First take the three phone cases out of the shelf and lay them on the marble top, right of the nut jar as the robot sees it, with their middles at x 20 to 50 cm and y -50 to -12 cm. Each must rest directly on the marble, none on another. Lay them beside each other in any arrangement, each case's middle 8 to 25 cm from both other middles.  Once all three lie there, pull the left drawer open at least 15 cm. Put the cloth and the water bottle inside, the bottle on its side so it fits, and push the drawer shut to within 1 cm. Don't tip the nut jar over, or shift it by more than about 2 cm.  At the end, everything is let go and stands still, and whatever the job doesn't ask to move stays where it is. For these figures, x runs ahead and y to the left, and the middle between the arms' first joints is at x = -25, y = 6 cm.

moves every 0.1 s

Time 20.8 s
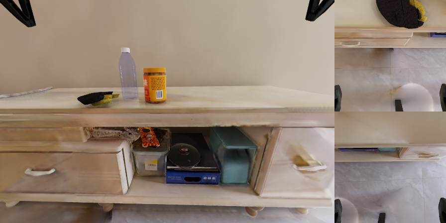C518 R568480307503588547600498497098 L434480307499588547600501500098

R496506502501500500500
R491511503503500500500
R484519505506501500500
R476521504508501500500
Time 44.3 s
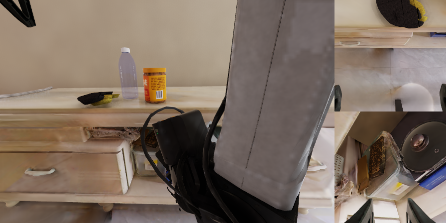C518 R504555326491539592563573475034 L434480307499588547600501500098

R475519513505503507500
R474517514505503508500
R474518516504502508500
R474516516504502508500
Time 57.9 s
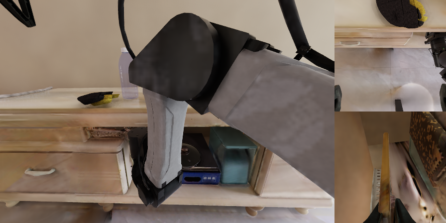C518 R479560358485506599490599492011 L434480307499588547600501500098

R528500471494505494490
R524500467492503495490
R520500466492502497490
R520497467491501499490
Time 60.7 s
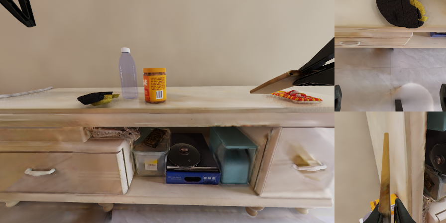C518 R555501302496532595488594468011 L434480307499588547600501500098

R512482533507488500490
R508492532504489501490
R511498533502491501490
R514500534502493501490
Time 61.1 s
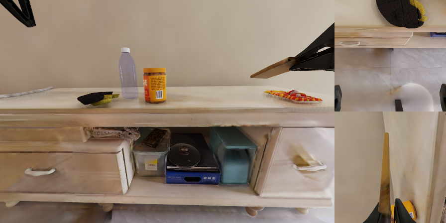C518 R560497311492524597489596476011 L434480307499588547600501500098

R516504535501494501490
R518505536500495501490
R519504537500496501490
R520502536501497500490
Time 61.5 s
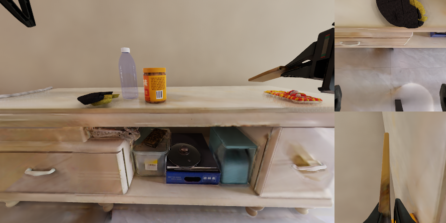C518 R568501324490522597487596476011 L434480307499588547600501500098

R521504537
R523505538500498500490
R522508537
R520512537498498500490
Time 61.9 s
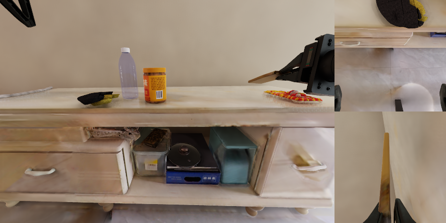C518 R574503335491522597486596477011 L434480307499588547600501500098

R518514539
R514515537
R509516533
R505512525
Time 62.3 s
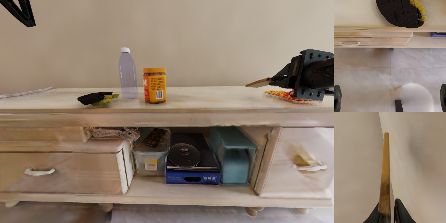C518 R578508344491522597486596476011 L434480307499588547600501500098

R504509520
R502505515499499499514
R501503512499499499509
R502503511499499499506
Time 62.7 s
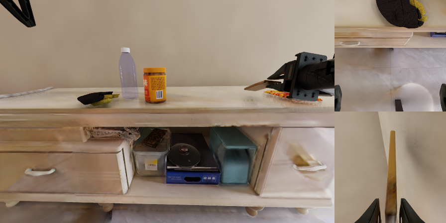C518 R578509346490522597486596476021 L434480307499588547600501500098

R503504510
R503504510
R503505509
R501506507
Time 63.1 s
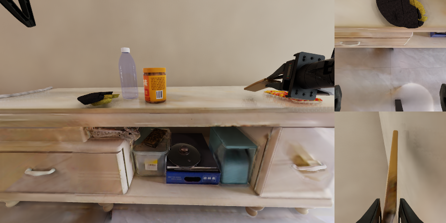C518 R579508348490522597486596476020 L434480307499588547600501500098

R500507504496499499500
R500507503494500499500
R501508504490500498509
R501509505485500497509
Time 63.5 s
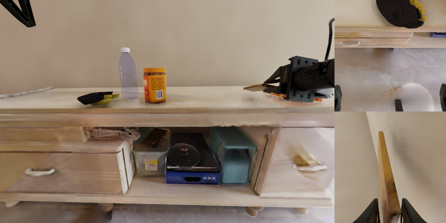C518 R578513349489534593485592465026 L434480307499588547600501500098

R502510507482500496513
R503508508482500495509
R504507508481500494512
R505505508481500494508
